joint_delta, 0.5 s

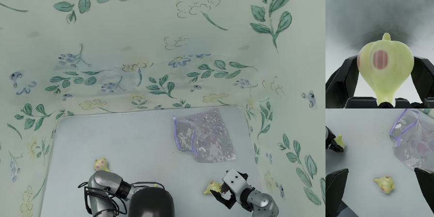R joints 44 -70 -100 -41 76 68 59, 160 -215 263, 53 47 -71, 66 -75 0, 82. L joints -87 36 -107 -36 37 21 -74, 164 21 25, 19 -2 -98, 15 99 1, 56. Camera 17 -23 1070, 48 -1 -88, -4 -100 -2

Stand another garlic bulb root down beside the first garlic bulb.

L501498498507500502501519
